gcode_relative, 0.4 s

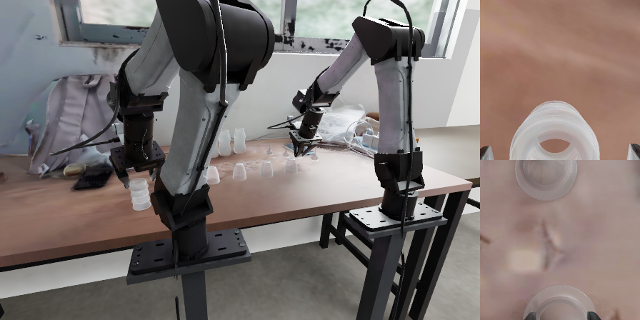R 403 -195 39, 38 3 -92, 9 -100 0, 22. L 215 341 77, 41 18 -90, 44 -90 2, 61. Camera -369 230 324, 91 -23 -34, -24 -97 0

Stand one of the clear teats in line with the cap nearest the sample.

T1 G91 G1 X-59.9 Y76.4 Z22.6 A-0.5 B0.1 C14.1 S15.5
T2 G91 G1 X0.0 Y-0.5 Z2.1 A-0.2 B0.0 C-0.4 S61.9
